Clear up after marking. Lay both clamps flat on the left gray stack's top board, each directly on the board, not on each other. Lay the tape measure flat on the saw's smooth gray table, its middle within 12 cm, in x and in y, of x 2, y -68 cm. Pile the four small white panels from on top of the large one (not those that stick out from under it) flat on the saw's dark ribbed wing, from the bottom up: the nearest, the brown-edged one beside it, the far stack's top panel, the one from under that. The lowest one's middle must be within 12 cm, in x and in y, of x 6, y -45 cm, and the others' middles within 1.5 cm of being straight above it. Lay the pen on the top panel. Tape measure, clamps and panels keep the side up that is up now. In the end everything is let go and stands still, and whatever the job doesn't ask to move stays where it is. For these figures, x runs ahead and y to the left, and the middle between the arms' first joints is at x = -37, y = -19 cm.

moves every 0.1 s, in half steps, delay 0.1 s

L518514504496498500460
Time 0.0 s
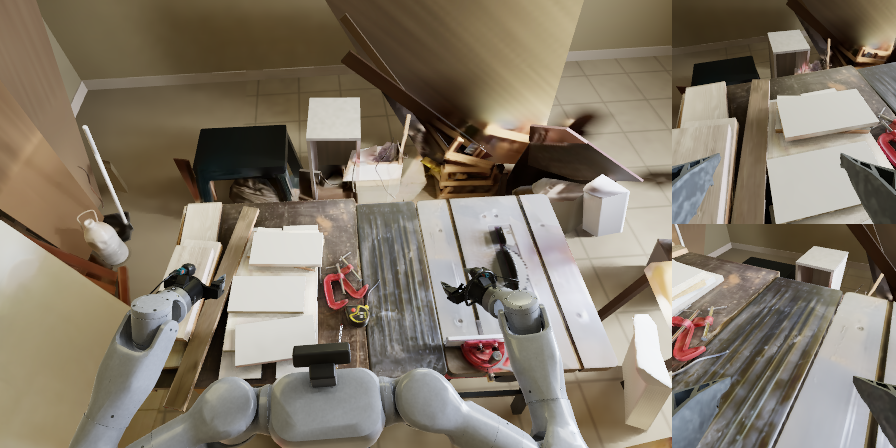C555 R580773392461558572588500548082e605738269 L412745380515561578598502479082e379726260

L535528508492494499460
L561546514488494500471
L574558517486492500490e469484587
L597572518482492500500e463506632
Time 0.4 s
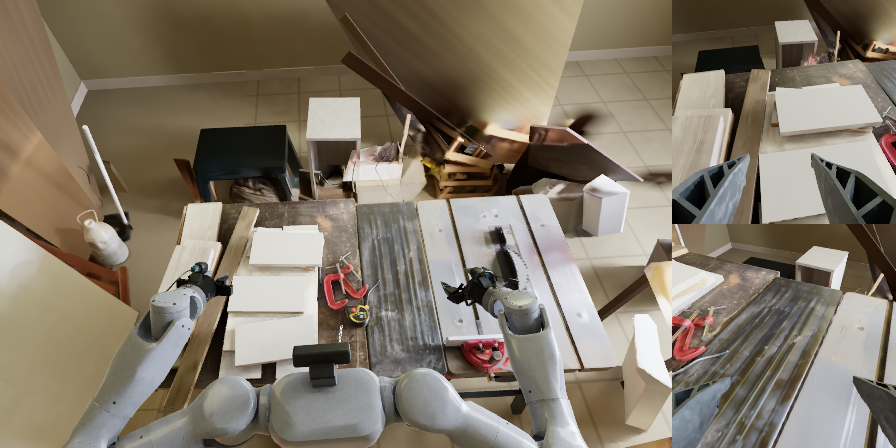C555 R580773392461558572588500548082e605738269 L421753384509566574599500488040e376726273

L606582519478492499500
L620584521478494497500
L620582523478492497500
L620584521476492495500
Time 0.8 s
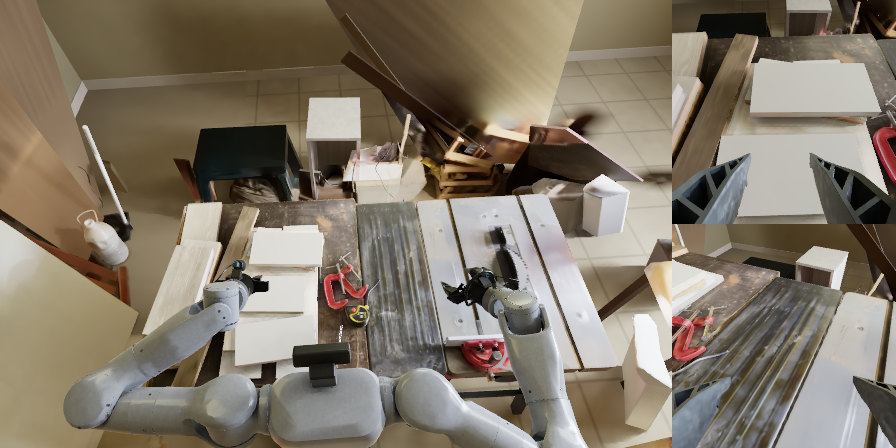C555 R580773392461558572588500548082e605738269 L443772389500578562600499501040e377734311

L620584521476492495500
L616584523478490497500
L605576527480488501500
L596570526482490502500
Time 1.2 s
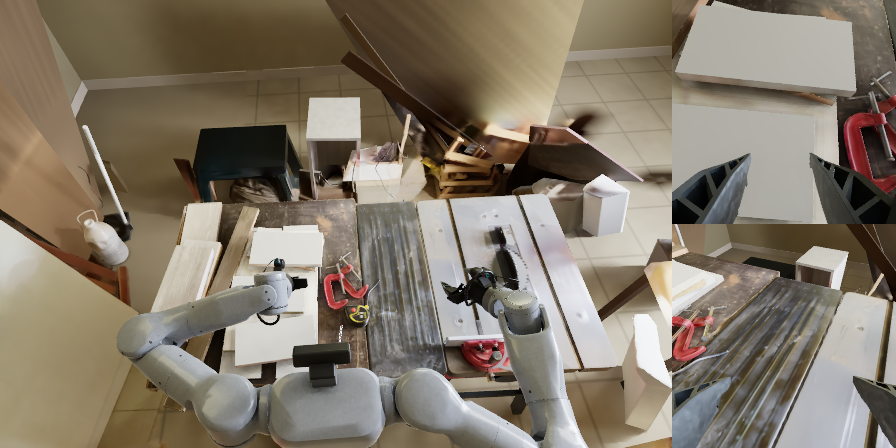C555 R580773392461558572588500548082e605738269 L463787393498586550599497510040e390738337

L592568524482490502500
L580562518484490500500e586490567
L570554517486492500500e578486554
L556542517490494503500
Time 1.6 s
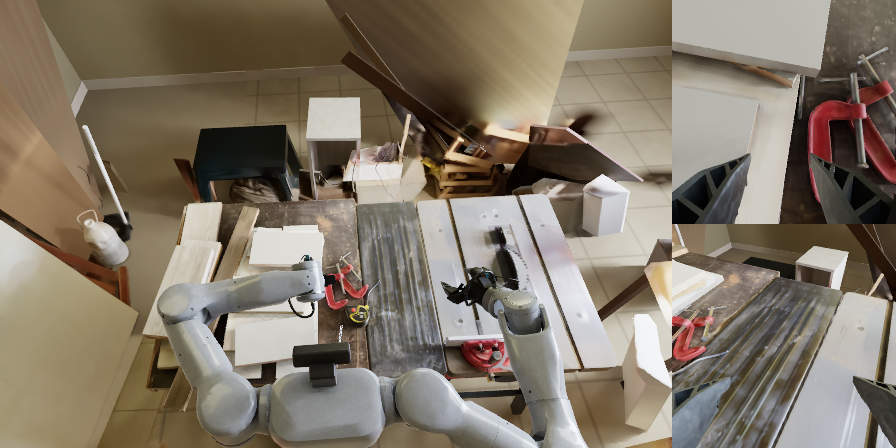C555 R580773392461558572588500548082e605738269 L480800397495592539598498518040e406737352

L551536514490494501500
L539530507492494499500
L530524506494496499500e538472519
L518514502e523466513
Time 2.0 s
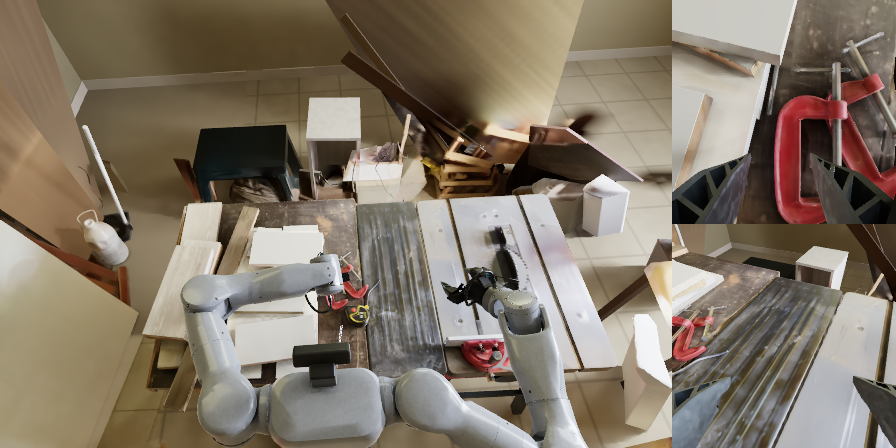C555 R580773392461558572588500548082e605738269 L489807399494594533598499522040e416736358

L499496508
hold
hold
hold
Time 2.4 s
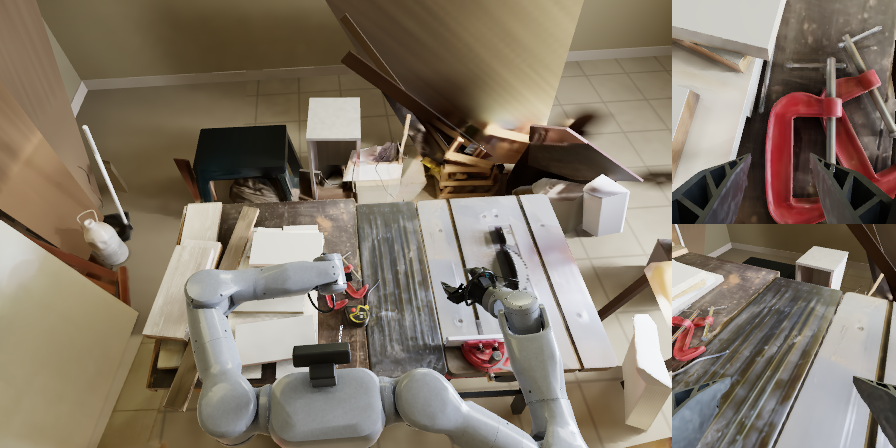C555 R580773392461558572588500548082e605738269 L488807400493594533598500522040e418733358

hold
L503502488
L507502477500504500500
L505502474e502470502
L503504478500504500500e502462502
L498508498
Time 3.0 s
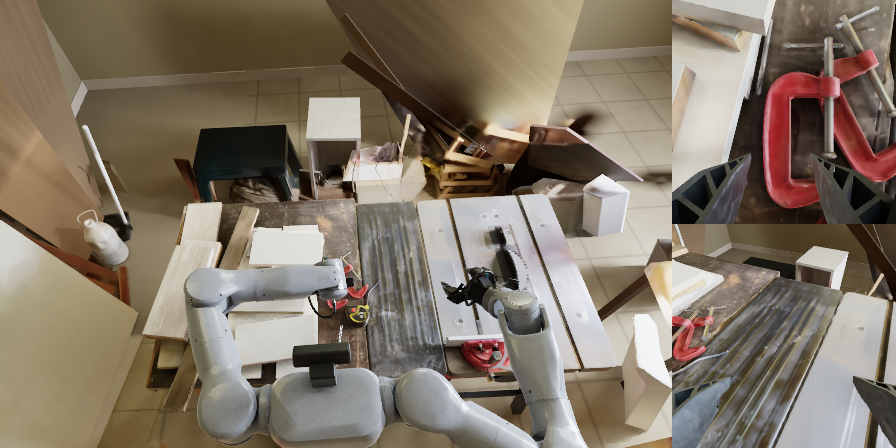C555 R580773392461558572588500548082e605738269 L490807395494594533598499520040e418731359

L497520506
L497526512
L499528510e512494503
L499528508e512492503
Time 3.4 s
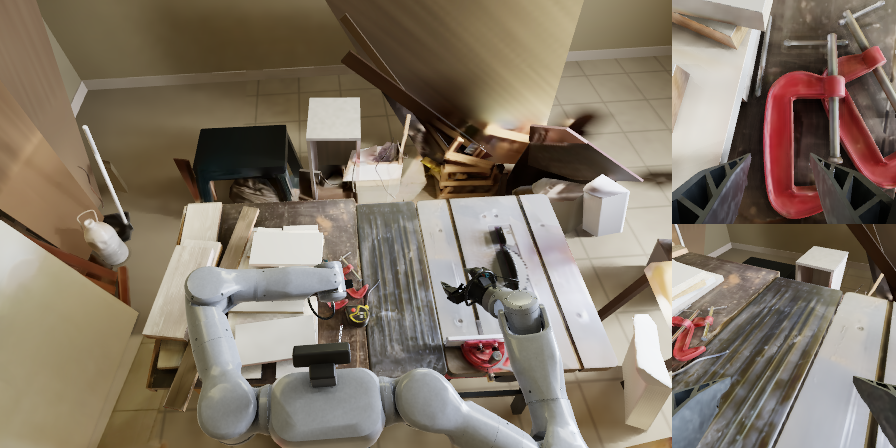C555 R580773392461558572588500548082e605738269 L489812396495594533598499519040e419730359

L497524508
L499526506
L500530502
L500526500
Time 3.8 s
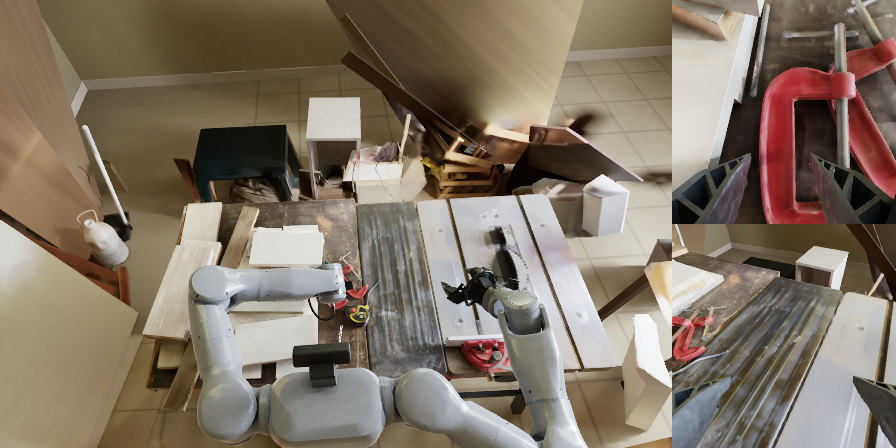C555 R580773392461558572588500548082e605738269 L489817398494594533598499519040e420731359

L500520500
L502510500
L502504500
hold
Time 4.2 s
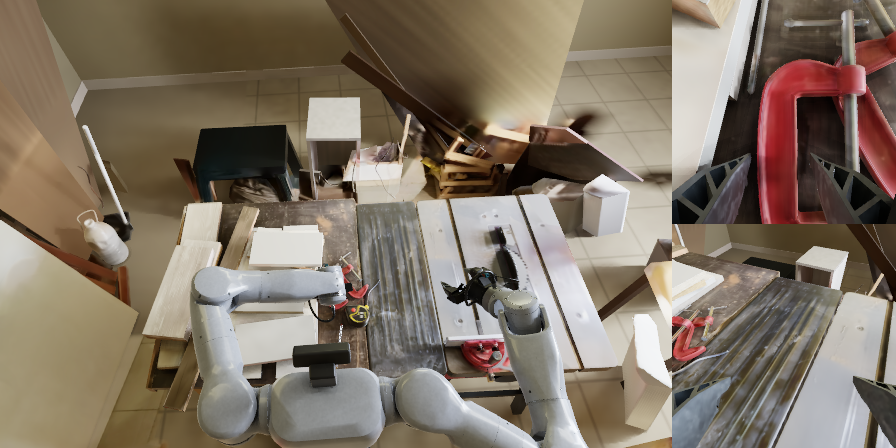C555 R580773392461558572588500548082e605738269 L489819398494594533598500519040e420732359

hold
L500502500500500500470
L500502500500500500470
L500502498500500500483
L500502498500500500485
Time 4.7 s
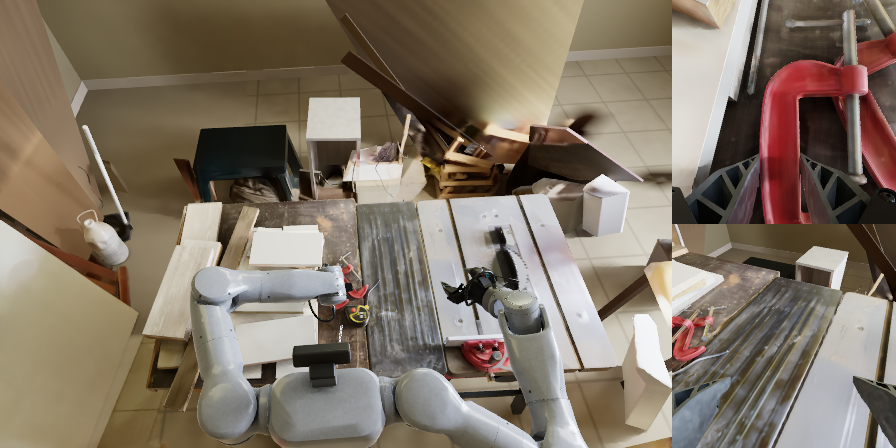C555 R580773392461558572588500548082e606738269 L489819398494594534598500519026e420732359

L500502498500500500485
L500502498500500500485
R478510495497492494500 L500484498
R459520493492482487500 L500466498
R429532487486472480500 L501438504
R411538485485466476500 L501420510
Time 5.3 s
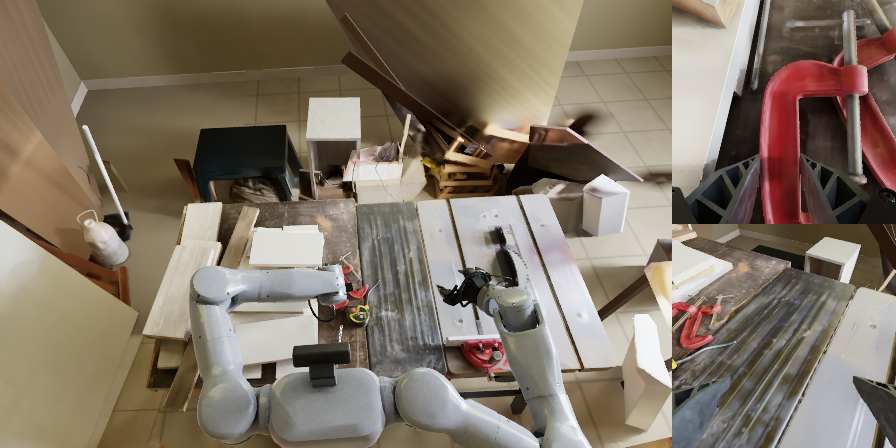C555 R574777391459565564582495557082e607736274 L489814397493594532598501519026e420729359

R388546478481456471500 L503400510
R378554477478450467500 L501386508
R370556476478448467500 L471388506504510499490
R368554475478448467500 L437398504504520499490
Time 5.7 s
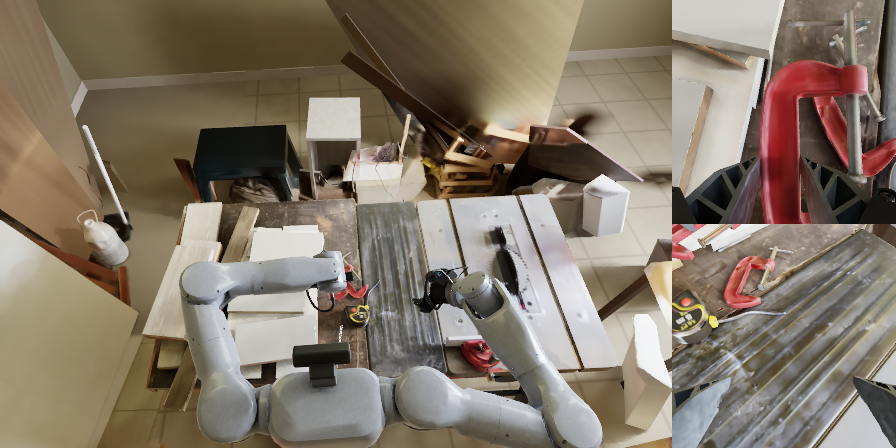C555 R551787387460582540558489581082e611732292 L487794396495595532599500515026e413721355

R374550476478450469500 L395438499504528499490
R380548479479450471500 L375470497504534499490e374484408
R398542481483456474500 L362490491500532500490e381496390
R407538482485462476500 L362488493502532500490
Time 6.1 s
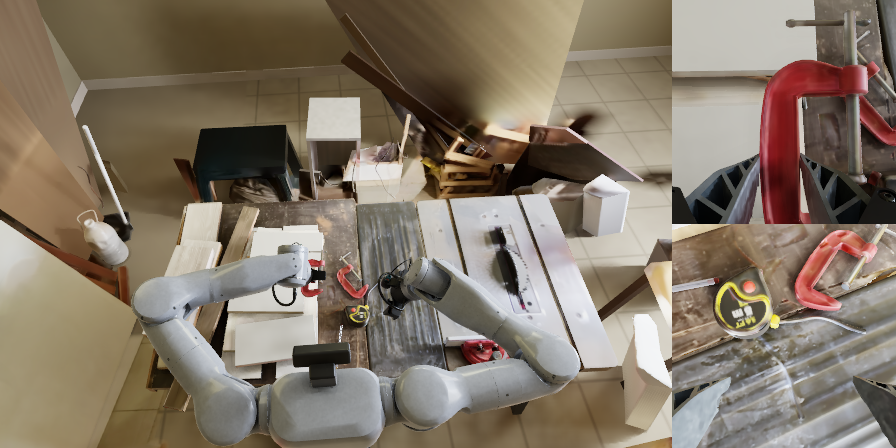C555 R529797382470594515527493596082e608729321 L464787395504594533599500488026e393718339

R423532486488470480500 L362488489502530498490
R433526488490474485500 L363490485502526498490
R452518494494480487500 L363490485502522498490
R464512500495484489500 L365490481500518498490
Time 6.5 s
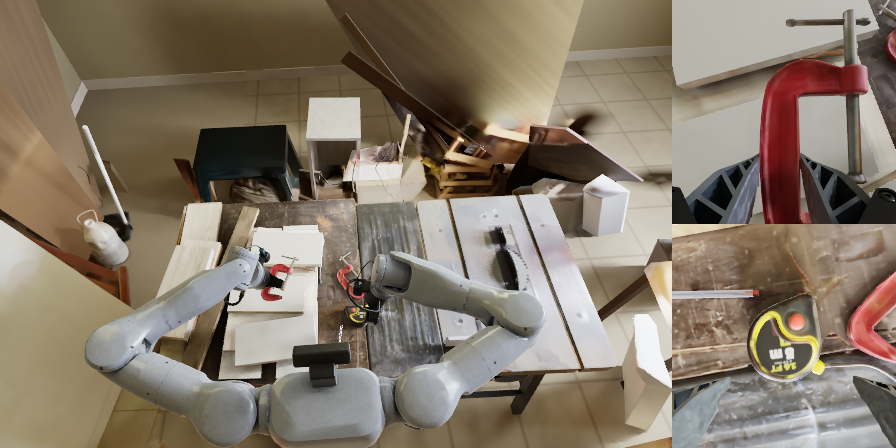C555 R516803379480598503508499600082e598726341 L437787391512594531593500464026e378719317

R482506500497492494500 L363488481502512498490
R494500501 L342482474502516500490e500404387
Re494476501 L307480464502514502490e498436373
Re494472501 L289480449500510500490e498462371
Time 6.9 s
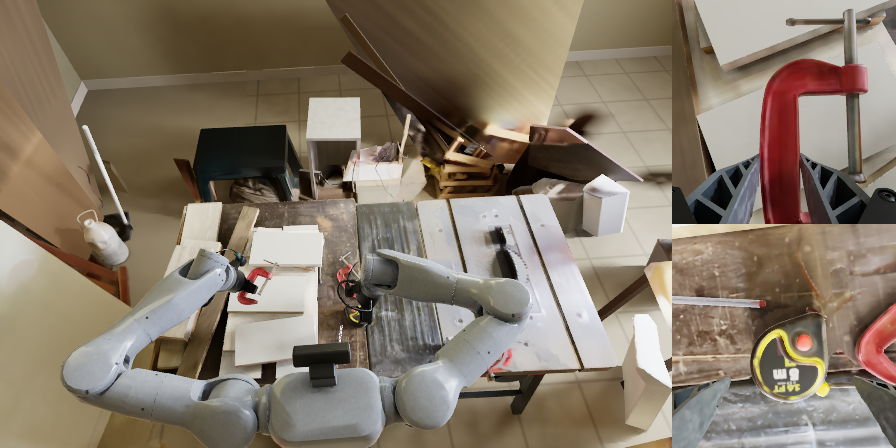C555 R514804379482598500505501600082e594723346 L421787390515594531590500456026e376711303

R501496504 L292482440e508452384
R500498502 L304486437e522436408
L322486440e528432435
Re494472501 L349486453500492504490e525448461
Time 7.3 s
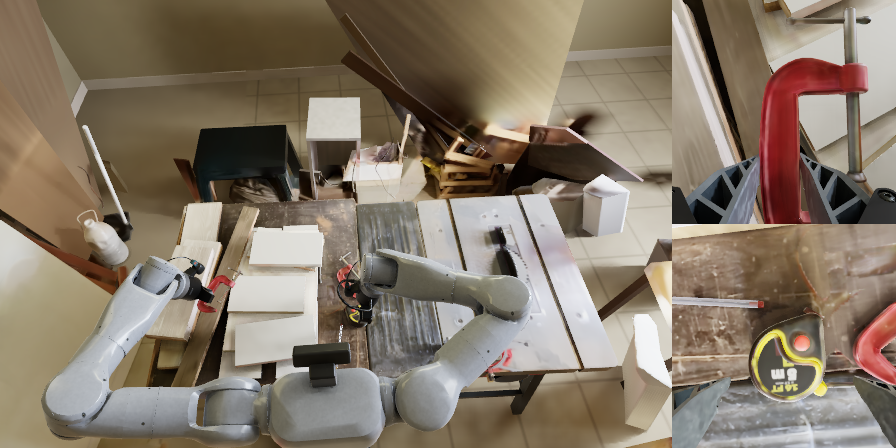C555 R514804379483599500505500600082e593720346 L389786380518594529588498453025e378702290

Re492464501 L393488471501494504490
R503496504 L416490479
L426492483
L431492485502496502490
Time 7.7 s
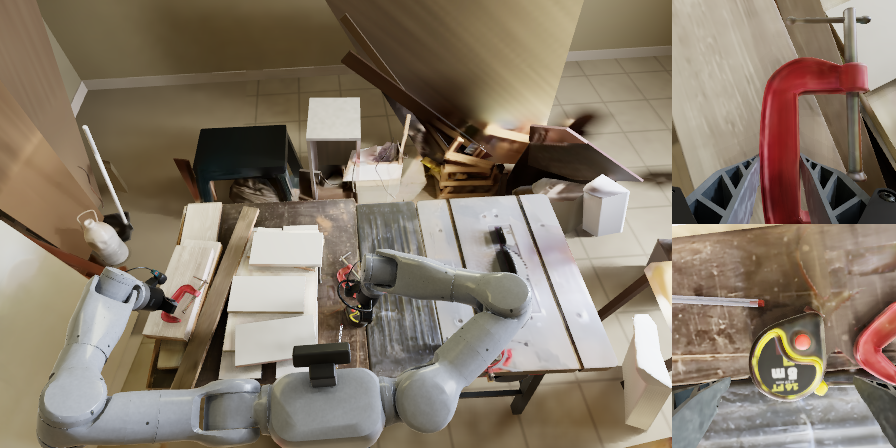C555 R514804379483599501505500600082e592717347 L370785374516594529589499455025e380697286

Re490468501 L447504489
Re488462502 L458518495
R503498504 L480528498
L494530499
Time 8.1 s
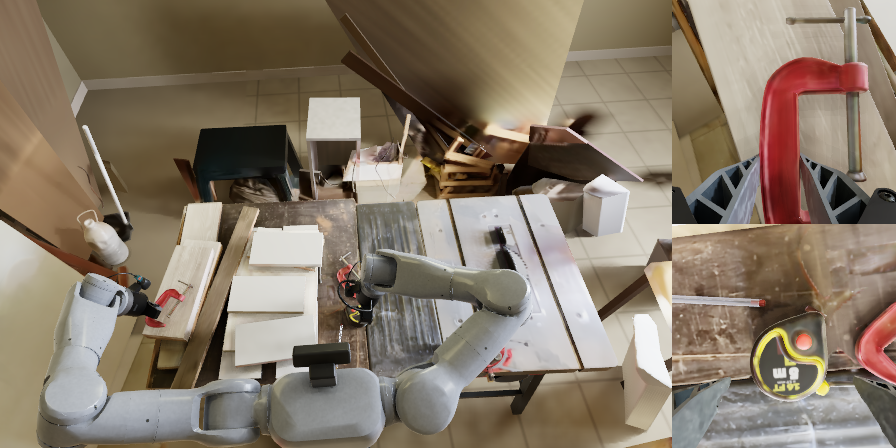C555 R514804379483599501505500600082e591713347 L362788372515594530590500456025e380698286

L500522504
Re486466500 L501516504
Re486468500 L500506504
R503496506
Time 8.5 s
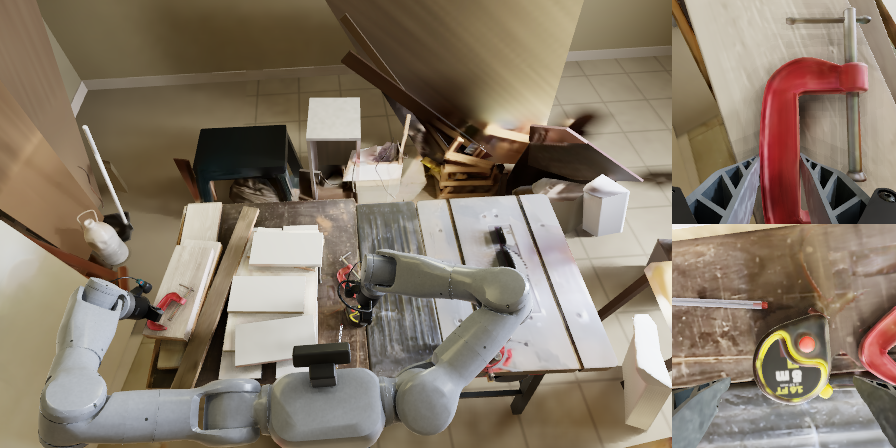C555 R514804379483599500505500600082e590711347 L362791372515594530590500456025e379700287

hold
hold
hold
hold
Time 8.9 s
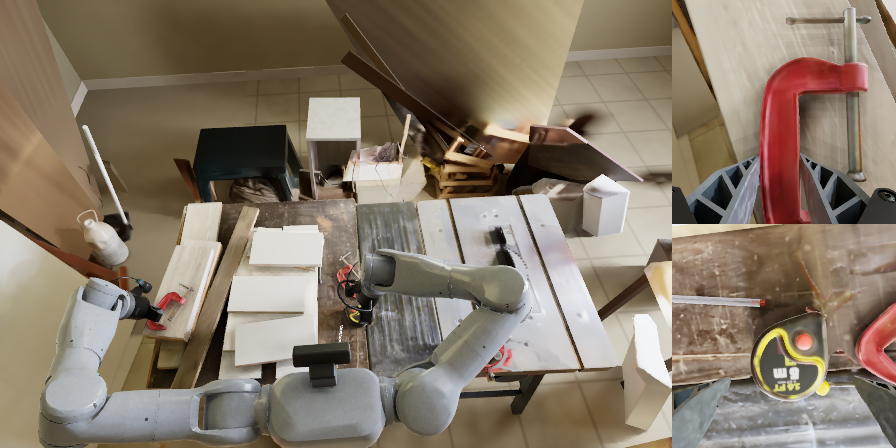C555 R514804379483599500505500600082e589710347 L362791372515594530590500456025e379700287

hold
hold
hold
hold
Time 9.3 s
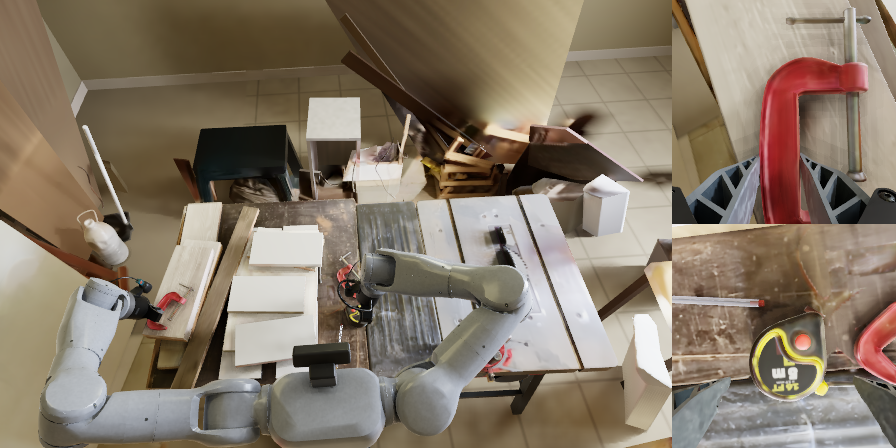C555 R514804379483599501505500600082e589710347 L362791372515594530590500456025e379700287

R494510501500498500500 L502500500500500500514
R488520502500494500500 L502500500500500500514
R488528499500494500500 L502498500500500498511
R490530499500496500500e476490517
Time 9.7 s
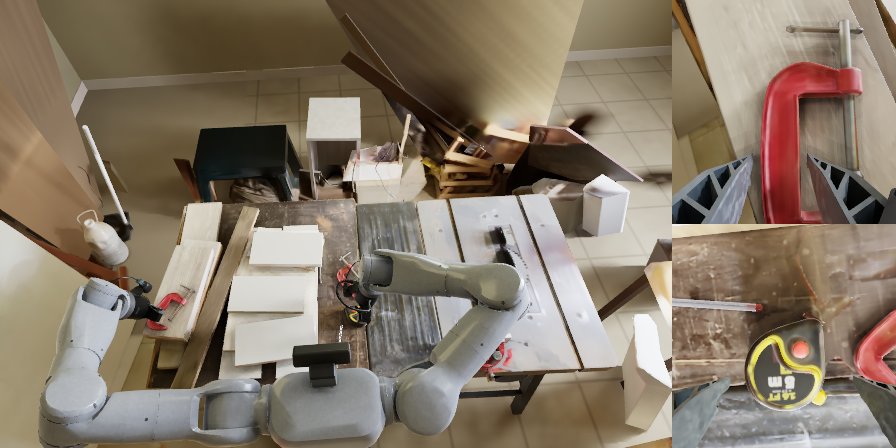C555 R512807380483598501502499600082e587710349 L362791373515594530590500456038e379700287

R494530497e476488515 L500480500
R500526502 L500462500
R498528500 L494440499
R499532496 L493430495
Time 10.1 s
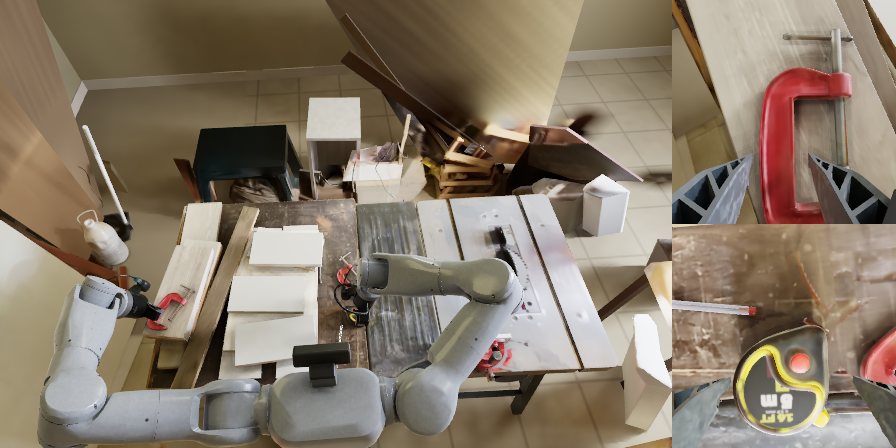C555 R511812381482598501501499600082e584709352 L362786372516594530590498456038e380698286

R501528494 L491436493
R500522496e485494508 L493446493
R500512498e487490506 L496468498
L496486500
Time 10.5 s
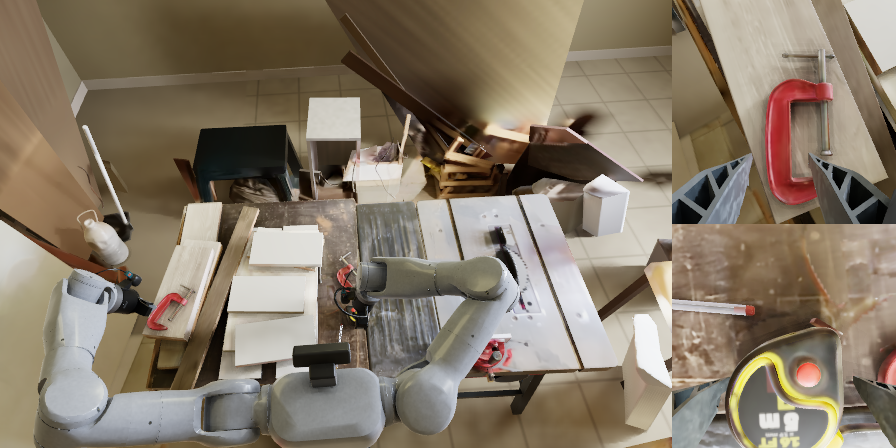C555 R511816380482598500501500600082e582710353 L361776371516594530590499456038e382693284

L500496500
L500496500
L500496500
L500496500
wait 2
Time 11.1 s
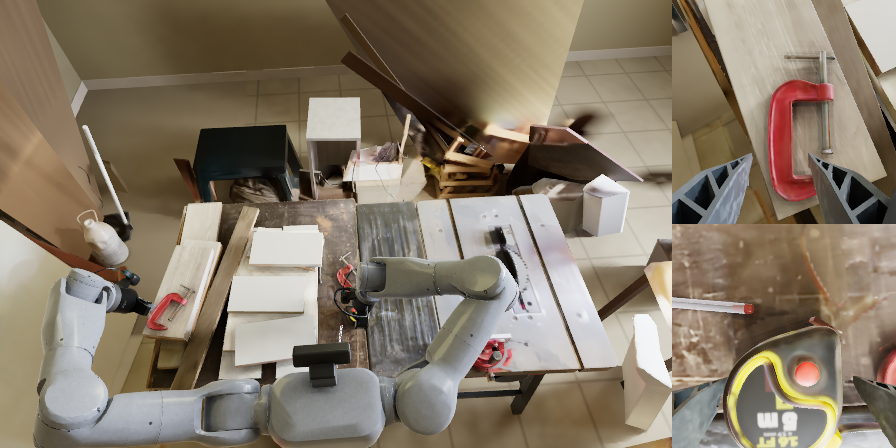C555 R511816380482598500501500600082e582710353 L361775371516594530590499456038e383693284

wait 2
R500500498500498500465
R500500498500498500465
R500500500500500500480
R500500500500500500485
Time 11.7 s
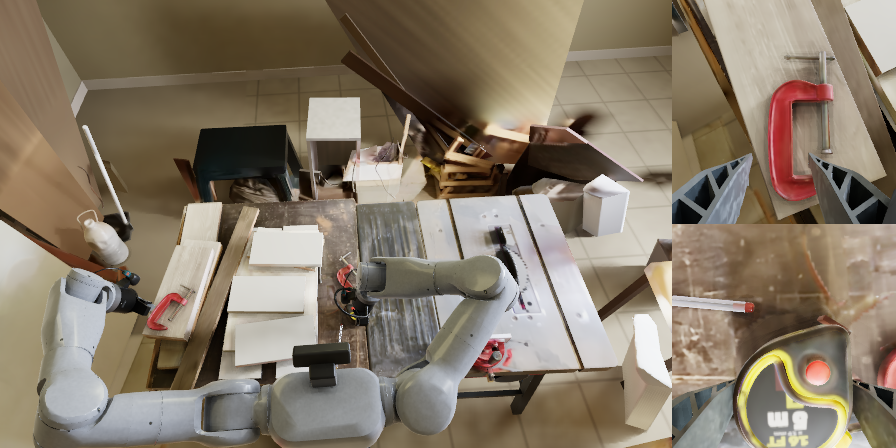C555 R511816380483598500501500600063e582709353 L361775371516594530590499456038e383693284

R500500500500500500485
R500500500500500500485
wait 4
R500482500 L523504507500508502500
R500464500 L545510514498518502500
R518450504 L572516521496532500500
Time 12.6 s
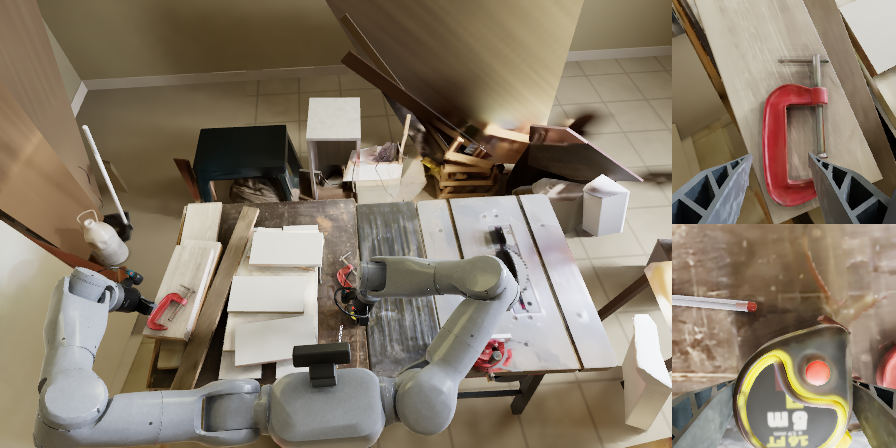C555 R512812380483599500501501600063e584707350 L367776372517594528585500448038e383693286

R537446509 L594522526496540500500
R575468515502504500490 L615530530496546500500
R598488518e552488440 L627532534496552498500
R619498517500508502490e557498433 L633534535494554497500
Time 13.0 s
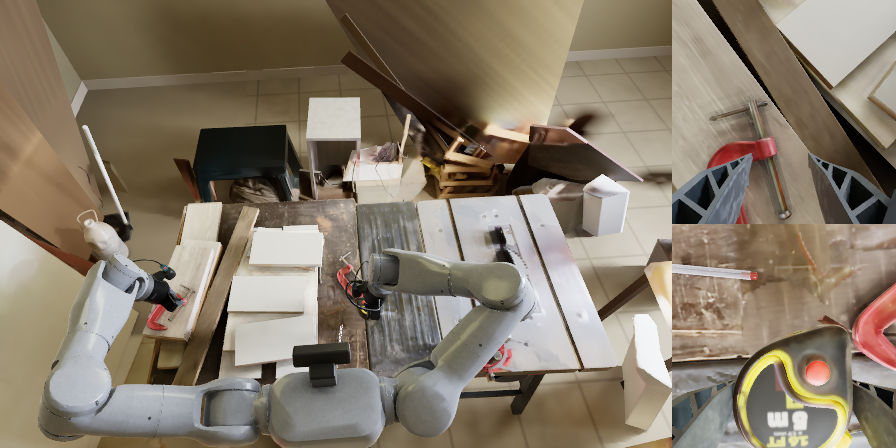C555 R525807381483599500500500600063e590705342 L387780378525595520566499425038e382693294

R628496522502508502490 L631534534494554499500
R632498525502508502490 L631536532494554501500
R630498522500508502490 L629536530494554501500
R630498522502508502490 L631536530496554501500
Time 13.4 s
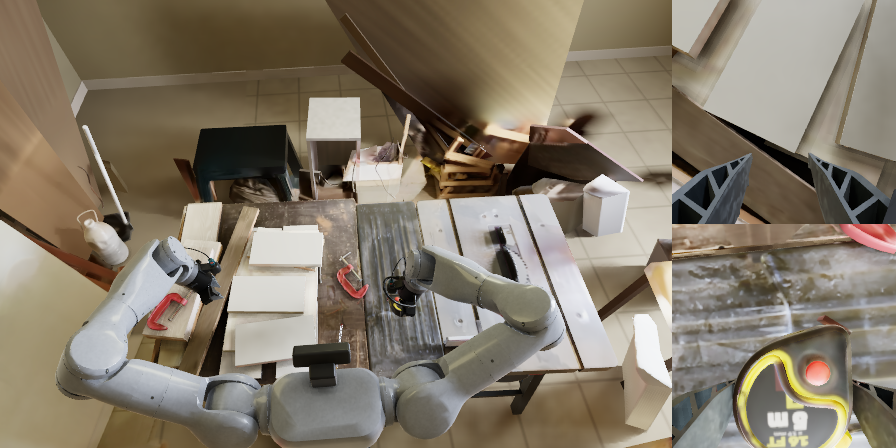C555 R552808385483599500503501600063e600706330 L415786386530595506532496405038e387693312

R630498524502508502490 L629536534498554504500
R622498521502508502490 L629534534500554504500
R616498521502508500490e522534467 L629534536501554504500
R604500519500506500490e517532478 L629534536501554504500e577522596
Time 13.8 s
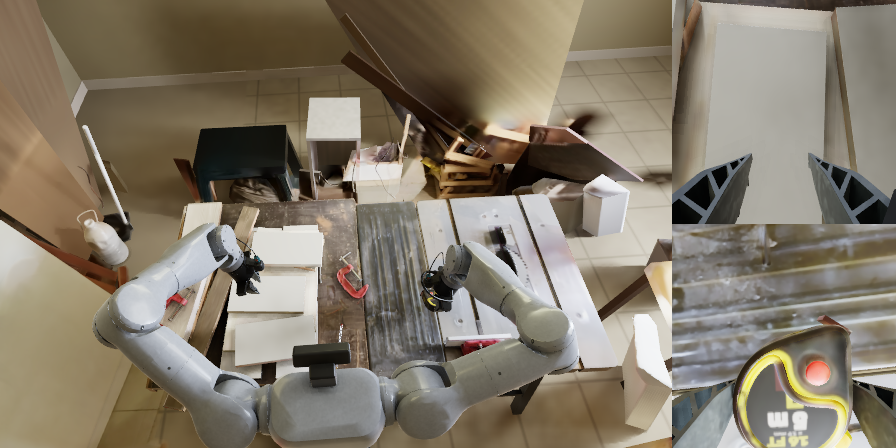C555 R578808388483599501506500600063e606711321 L441792393528596494494496400038e400693333

R597502518502506502490 L629534536503554506500e583532591
R591504513 L631534534503554504500
R586504509500506500490 L631534534505554505500
R578504508 L625532536505550505500
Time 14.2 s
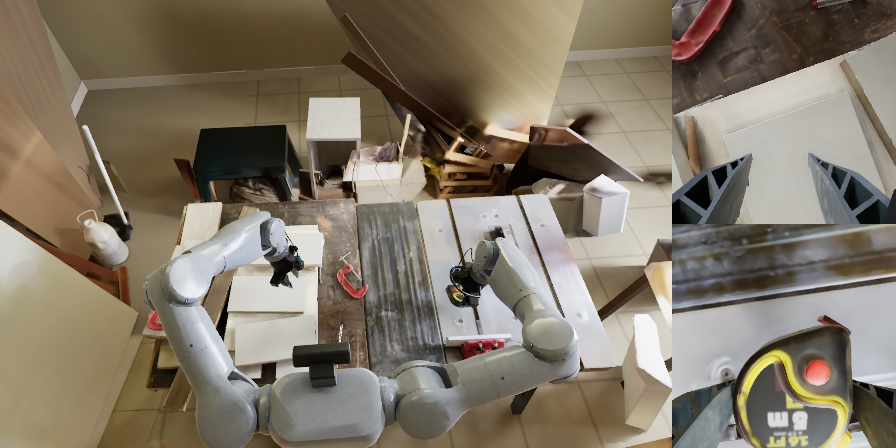C555 R597808392482598502509499600063e607715320 L467799401520597488456498410038e419698350

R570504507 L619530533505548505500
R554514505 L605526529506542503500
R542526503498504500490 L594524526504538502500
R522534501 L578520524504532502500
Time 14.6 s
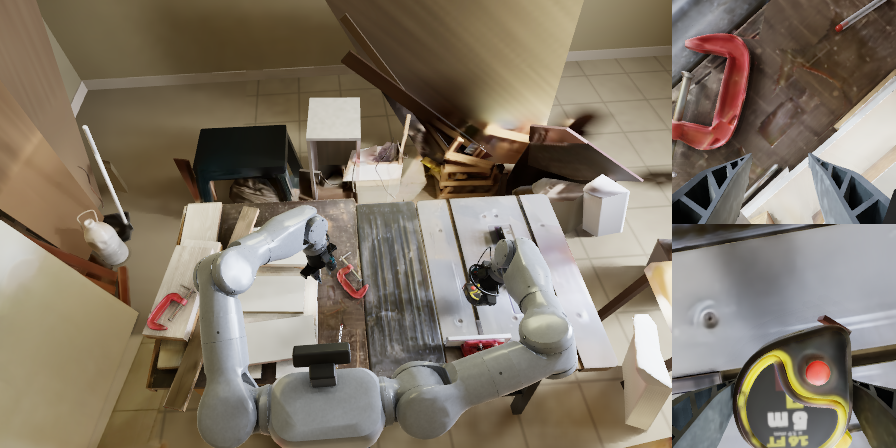C555 R608810394482598503511499599063e607716322 L489803407513598486430499429038e439706358

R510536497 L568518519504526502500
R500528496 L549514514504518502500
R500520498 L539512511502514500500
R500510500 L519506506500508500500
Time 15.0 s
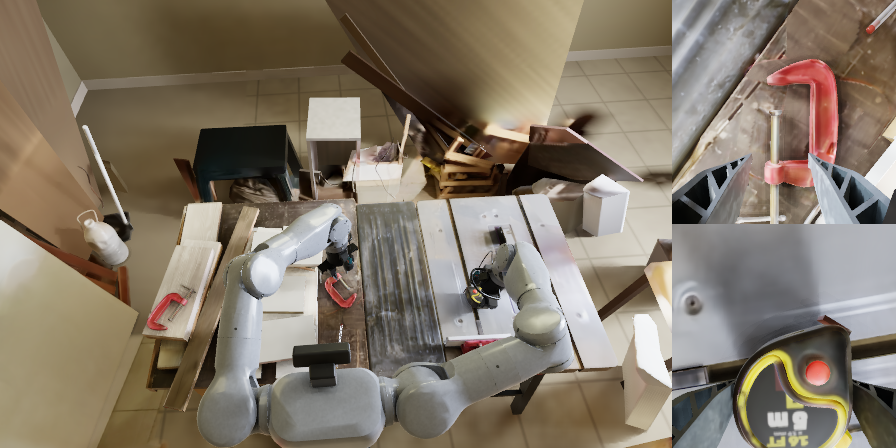C555 R609816393482598502511500599063e606717325 L500806410510599486420500441038e450712361

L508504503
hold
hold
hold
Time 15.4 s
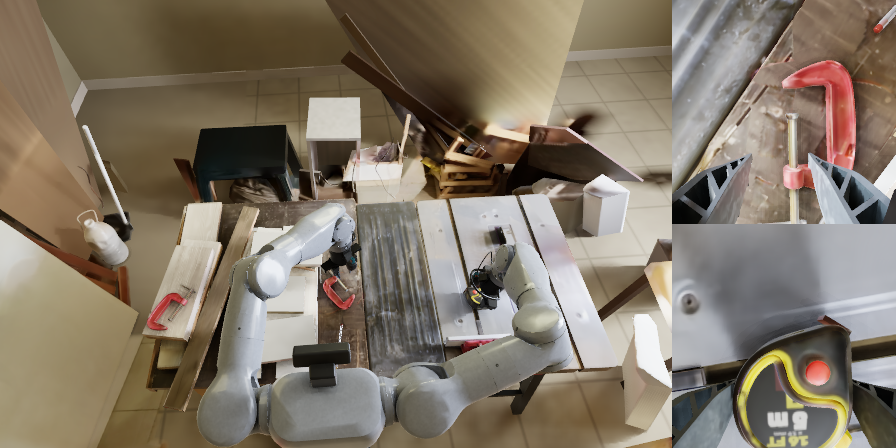C555 R609816393482598502511500599063e606717326 L501806410510599486419499441038e451713361

R500500500500500500520 L486500480500498500500
R500500500500500500520 L475500461500494500500
R500498500500500500514 L464496453500494500500
R500496500 L460498451502494500500
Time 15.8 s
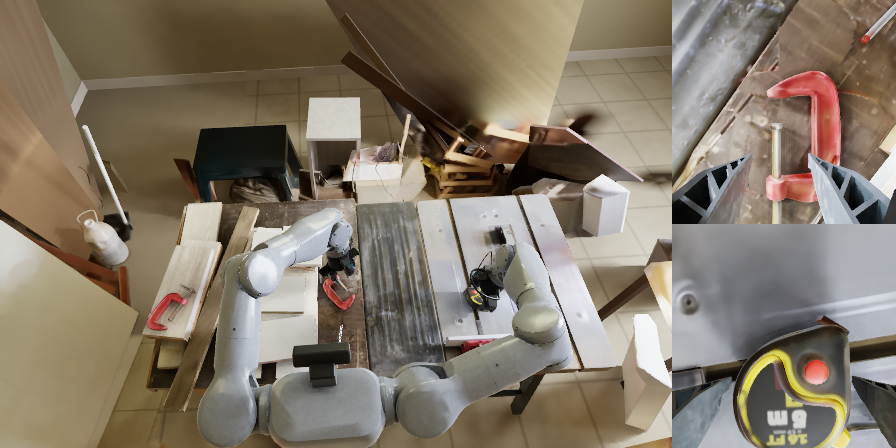C555 R609816393482598502511500599082e606717325 L497807403510598486421500439038e446708360

R500480500 L467498460502494500500
R500464498 L474496469500496500500
R502444500 L488508482
R504434500 L497520494
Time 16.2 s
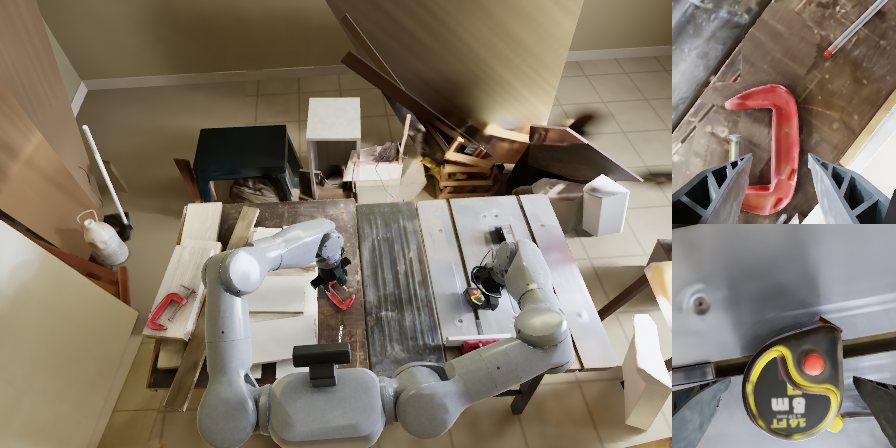C555 R609810393483598501511501599082e606716323 L492807397511599487423500437038e440703358

R503440504 L500528496
R503450504 L503530494
R502472500 L502530496
R502492500 L500530498
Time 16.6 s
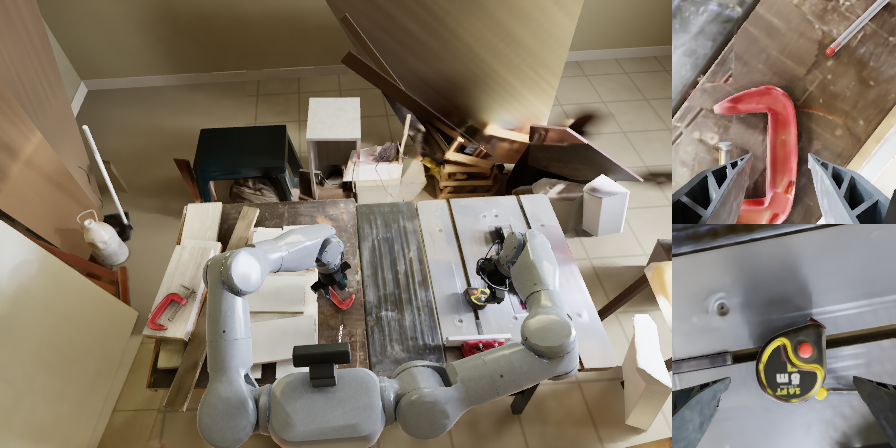C555 R610799394482598502511500599082e607714320 L493813396511599487423500437038e441705359

L500528500
L500528500
Re495488505 L500524500
Re493486505 L500520500
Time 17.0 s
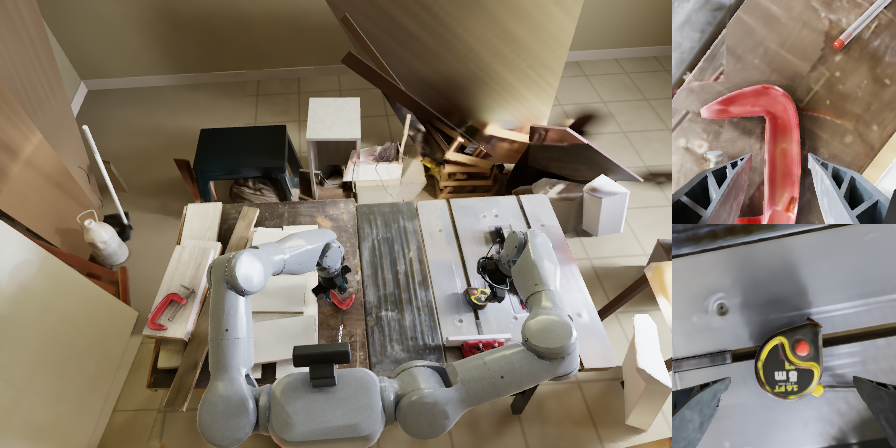C555 R610800393482598502512500599082e607714320 L493818395511599487423500437038e441708360

L500510502
L500504502
hold
hold
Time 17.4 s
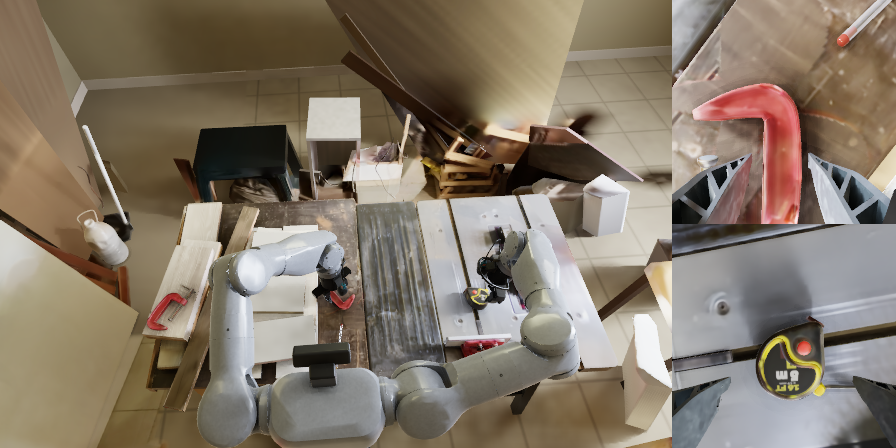C555 R610800393482598502511500599082e606712321 L493819395511599487423500436038e442709360

hold
hold
hold
hold
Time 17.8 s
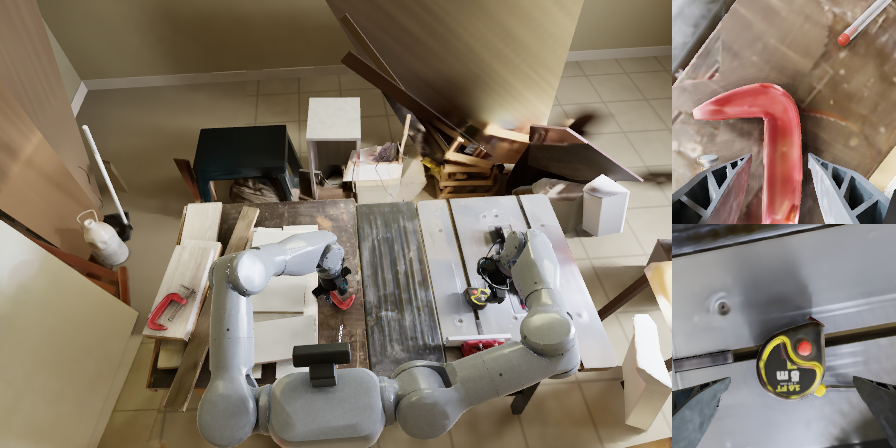C555 R610800393482598502511500599082e606712321 L493819396511599487423500436038e442709360

L500500500500500500470
L500500500500500500470
L500500500500500500483
L500500500500500500485
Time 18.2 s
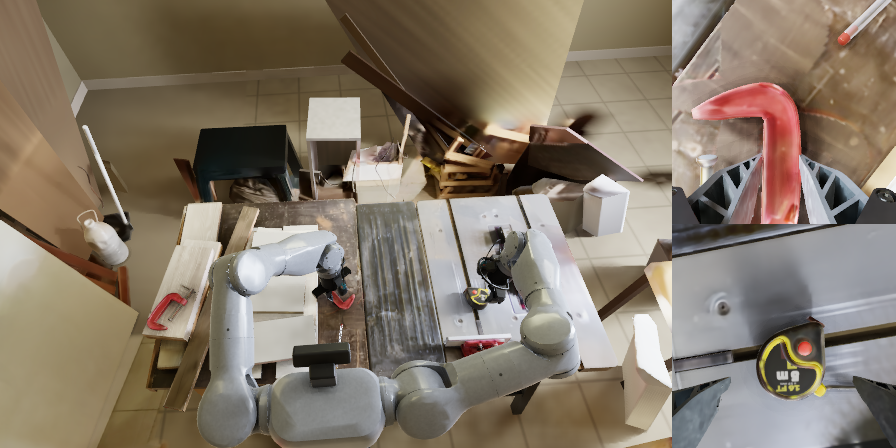C555 R610800393482598502511500599082e606712321 L493819396511599487423500436024e442709360

L500500500500500500485
L500500500500500500485
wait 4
R476500495500498500460 L500492498
R455498488500496500460 L502482496
R428498483500496502460 L504468497
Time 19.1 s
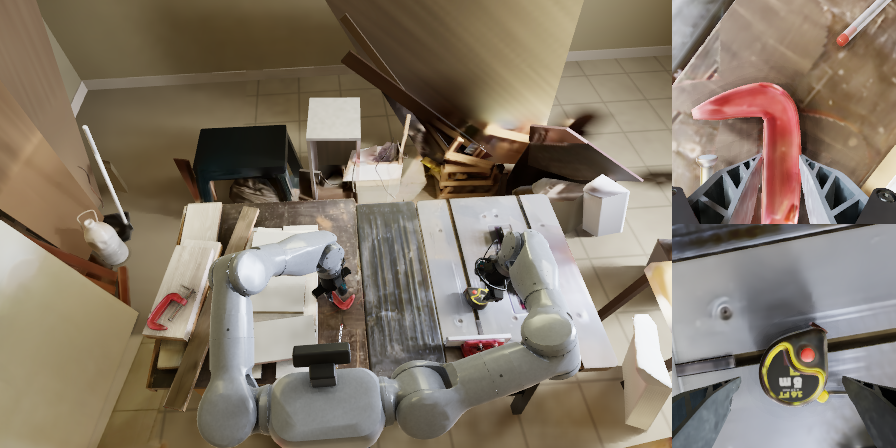C555 R606800392483599501510500600049e607712319 L493818395510599487423499437024e442708360

R408498478501496504460 L504458497
R386498474501492506464 L504456497
R372496472501492506482 L504456497
R369496468501490504500 L504450500
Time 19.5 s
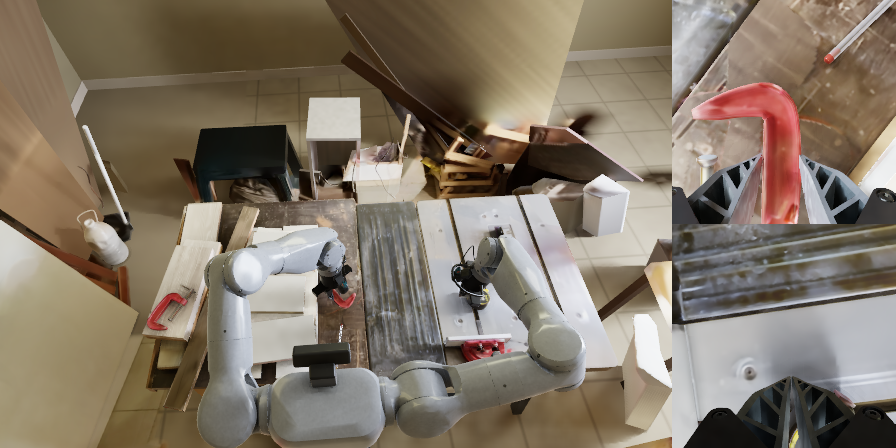C555 R584800387480598501507501600000e608713315 L494811394510599487423499437024e441703358

R369496466501490506500 L502444502
R369498466499490506500 L501424504
R370500464500490504500e486478531 L502408502
R372504460498490502500 L487392508502486498490
